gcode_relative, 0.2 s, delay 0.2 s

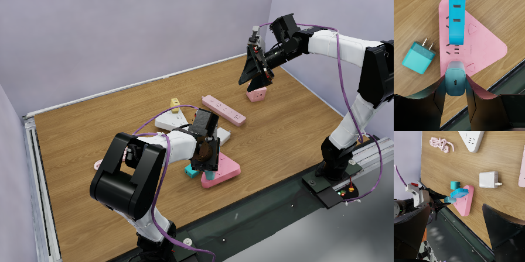R 315 -151 230, 37 75 -54, 22 -64 -74, 82. L 172 57 69, 34 -47 -81, -62 -77 18, 27. Camera -342 371 837, 62 -33 -71, -46 -89 1

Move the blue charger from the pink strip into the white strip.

T2 G91 G1 X-0.3 Y0.2 Z-0.1 A0.1 B0.2 C0.0 S55.4
